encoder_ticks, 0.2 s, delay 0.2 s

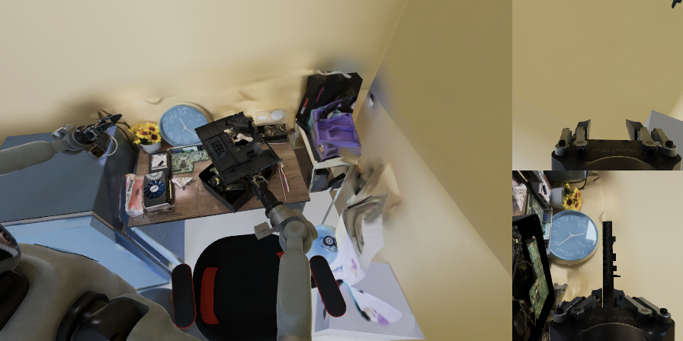R joints -113 8 70 101 -18 36 15, 520 -320 282, 74 68 -3, 3 2 100, 15. L joints 152 29 -107 -87 57 19 -74, 497 111 438, 8 -86 51, 99 -1 -17, 52. Camera 42 -468 952, 58 14 -80, 24 -97 0
767,2139,2840,3193,1841,2459,2222,15,3780,2378,829,1053,2697,2260,1212,52

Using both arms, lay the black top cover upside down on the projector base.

723,2057,2741,3134,1778,2408,2396,0,3779,2378,830,1053,2697,2260,1212,53
